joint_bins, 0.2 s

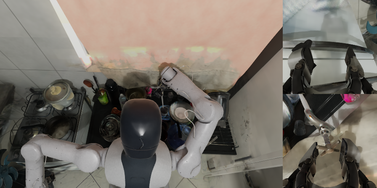R joints 57 -73 -53 -80 -70 -54 -18, 548 -155 320, 34 6 -94, 59 76 26, 43. L joints 142 11 -22 -91 150 19 -51, -96 669 2, 26 27 -93, -46 88 13, 60. Camera -119 -23 1280, 52 3 -85, 4 -100 -1

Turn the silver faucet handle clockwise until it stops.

135 117 111 129 220 132 186 90 128 128 128 128 128 128 128 128
